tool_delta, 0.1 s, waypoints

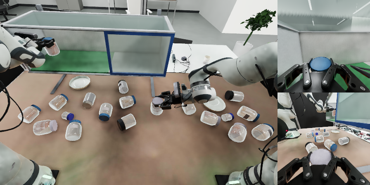R 135 660 581, -92 37 13, 15 1 99, 72. L -631 412 931, 18 5 98, 98 2 -18, 70. Camera 822, 2 71 71, 100 -3 0

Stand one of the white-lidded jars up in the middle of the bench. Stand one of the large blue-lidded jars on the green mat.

R490513525498505499490 L479454555515491498487
